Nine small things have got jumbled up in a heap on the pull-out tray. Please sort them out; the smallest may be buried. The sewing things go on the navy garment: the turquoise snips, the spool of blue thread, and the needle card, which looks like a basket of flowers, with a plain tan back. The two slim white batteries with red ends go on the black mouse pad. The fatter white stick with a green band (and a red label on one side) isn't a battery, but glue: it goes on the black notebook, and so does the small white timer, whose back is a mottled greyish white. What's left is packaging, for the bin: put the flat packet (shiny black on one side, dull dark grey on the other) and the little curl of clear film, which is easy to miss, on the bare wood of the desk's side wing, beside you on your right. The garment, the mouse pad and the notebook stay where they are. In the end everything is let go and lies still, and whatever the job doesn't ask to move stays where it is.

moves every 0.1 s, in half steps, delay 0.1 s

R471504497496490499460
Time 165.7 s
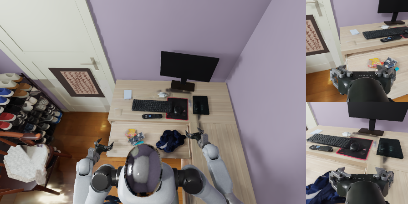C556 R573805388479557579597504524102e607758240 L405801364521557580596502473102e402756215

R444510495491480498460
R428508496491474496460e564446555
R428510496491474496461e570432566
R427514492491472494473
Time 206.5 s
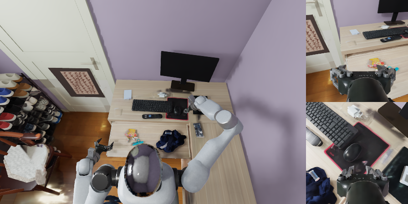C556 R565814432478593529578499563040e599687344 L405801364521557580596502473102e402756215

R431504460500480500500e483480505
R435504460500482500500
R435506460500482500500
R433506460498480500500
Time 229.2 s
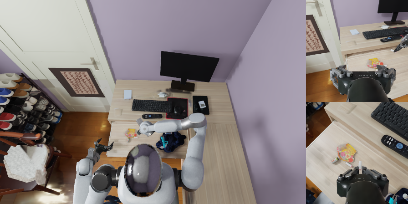C556 R470822391480593530583500556010e573728363 L405801364521557580596502473102e402756215

R556476534500510500490
R558482536500510500490
R558484538502512502490e538462486
R558490536500512502490e534460487
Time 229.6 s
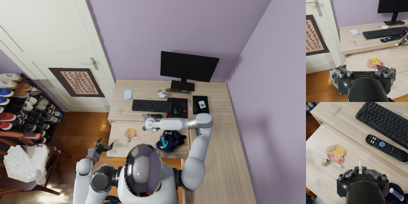C556 R480819396482593531586500550010e580724360 L405801364521557580596502473102e402756215

R561490539502512500490
R563494539502512498490
R563494539500512500490
R561494539500512500490
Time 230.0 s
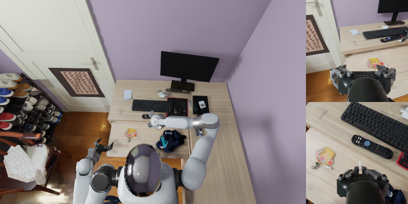C556 R492818403484593533590500543010e587719357 L405801364521557580596502473102e402756215

R563492541500512500490e527470482
R560494537500510500490e526468485
R565492542502512500490
R565496540502512500490
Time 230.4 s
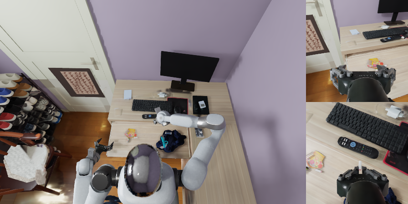C556 R506817410487593533594500535010e594714353 L405801364521557580596502473102e402756215

R563496541502512500490
R563496541502512500490e518476486
R563496541502512500490e514472487
R565494542502512500490
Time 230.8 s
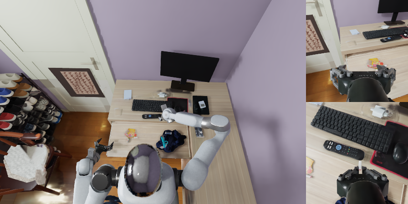C556 R518817418490593535596500528010e599712350 L405801364521557580596502473102e402756215

R565498538500512500490
R565502540500512500490
R563504541502512500490
R539502525502508498490e498478500
